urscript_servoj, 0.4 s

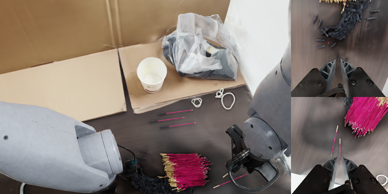R joints 25 -85 -99 -118 56 -4 -5, 257 -251 32, 0 0 -100, 90 43 0, 9. L joints -11 -74 56 -115 -99 36 14, 251 77 28, 0 -1 -100, -99 -16 0, 13. Camera 100 7 845, 41 -6 -91, -16 -99 0
servoj([0.4378, -1.4852, -1.7216, -2.0576, 0.9861, -0.0642, -0.0903]) # right
rq_move(227) # right
servoj([-0.1903, -1.2865, 0.9692, -2.0026, -1.7276, 0.6211, 0.2506]) # left
rq_move(216) # left

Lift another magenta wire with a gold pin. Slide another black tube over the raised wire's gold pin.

servoj([0.4199, -1.4816, -1.7216, -2.0489, 0.9842, -0.0603, -0.0971]) # right
rq_move(230) # right
rq_move(219) # left
